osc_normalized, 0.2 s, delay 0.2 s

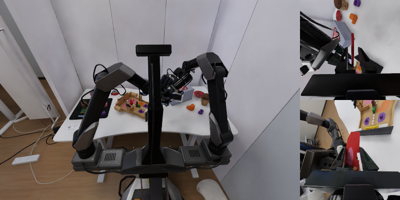R 292 -92 202, -24 75 -61, 69 -31 -65, 39. L 260 -125 205, 56 -55 -62, -62 22 -75, 28. Camera -367 25 673, 79 -2 -61, -3 -100 0

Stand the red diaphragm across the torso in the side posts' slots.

[0.000, 0.000, 0.000, 0.000, 0.000, 0.000, 0.41, 0.005, -0.001, 0.005, 0.000, -0.002, -0.008, 1.00]
